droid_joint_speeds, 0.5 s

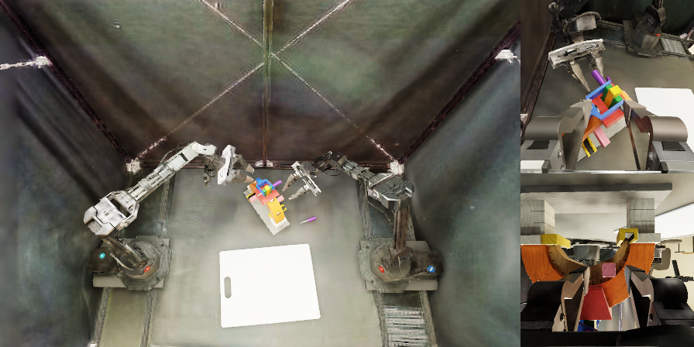R joints -61 28 11 70 81 -127, 256 -91 116, -53 77 -36, -83 -56 1, 37. L joints 50 4 5 -54 61 -117, 259 54 273, -15 -79 -59, -98 2 22, 34. Camera -210 14 1247, 44 1 -90, 1 -100 0

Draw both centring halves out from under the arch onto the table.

[0.00, 0.00, 0.00, 0.00, 0.00, 0.00, 0.33, -0.35, -0.45, 0.78, 0.44, -1.02, -0.64, 0.37]
